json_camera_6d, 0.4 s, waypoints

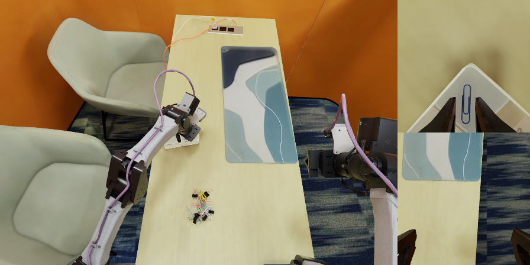R 346 79 654, -1 4 100, 100 -2 1, 90. L -38 -3 990, 15 19 97, 79 57 -24, 17. Camera 899, 1 -50 -87
{"right": {"position": [0.346, 0.079, 0.654], "rotation": [-0.024, -0.999, 0.042, 1.000, -0.024, 0.008], "gripper": 0.090}, "left": {"position": [-0.038, -0.003, 0.990], "rotation": [0.594, -0.802, 0.065, 0.790, 0.566, -0.236], "gripper": 0.017}}

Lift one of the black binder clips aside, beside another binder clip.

{"right": {"position": [0.346, 0.079, 0.654], "rotation": [-0.024, -0.999, 0.042, 1.000, -0.024, 0.009], "gripper": 0.090}, "left": {"position": [-0.033, -0.018, 0.908], "rotation": [0.648, -0.761, 0.012, 0.745, 0.631, -0.218], "gripper": 0.017}}
